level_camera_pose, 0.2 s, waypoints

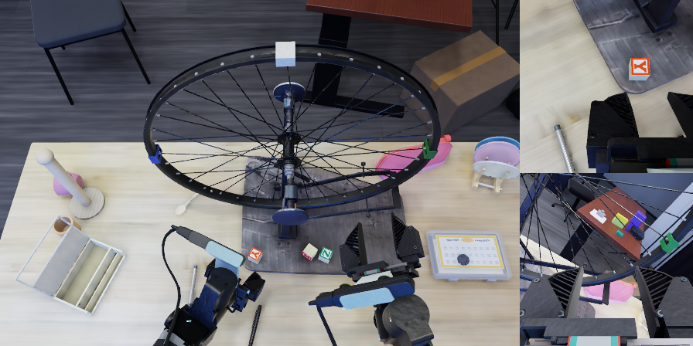R 200 757 303, -4 3 100, 81 -58 5, 67. L -65 1024 295, 34 64 69, 89 1 -45, 55. Camera 1117, -2 88 48, 100 3 0
R550689326496503600581442505067 L484756324534564569589501455055

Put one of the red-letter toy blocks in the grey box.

R549672328500492600575434495063 L485753325535563569589500455055
